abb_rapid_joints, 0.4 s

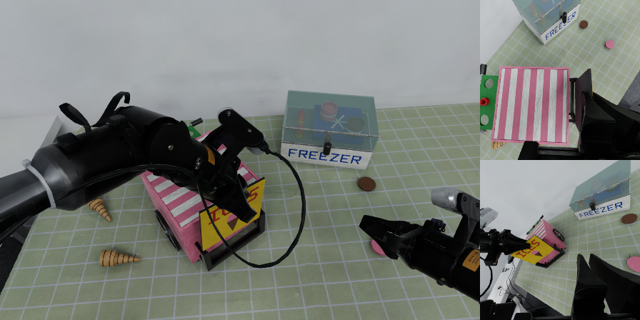R joints 3 64 -12 -62 -35 84, 261 -180 162, 72 56 -41, 20 -73 -65, 16. L joints -38 92 -73 -9 46 18, 305 27 192, 28 -38 -88, -81 -59 0, 5. Camera 17 9 606, 66 3 -75, 0 -100 -5
T_ROB_R: MoveAbsJ [2.7,63.6,-12.2,-62.1,-35.2,84.3], vmax, fine, tool0;
T_ROB_R: g_MoveTo 16.2;
T_ROB_L: MoveAbsJ [-38.3,92.3,-72.8,-9.2,45.8,17.6], vmax, fine, tool0;
T_ROB_L: g_MoveTo 4.8;

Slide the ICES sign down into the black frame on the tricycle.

T_ROB_R: g_MoveTo 17.1;
T_ROB_L: MoveAbsJ [-38.2,92.6,-72.6,-9.5,44.5,17.9], vmax, fine, tool0;
T_ROB_L: g_MoveTo 0.0;
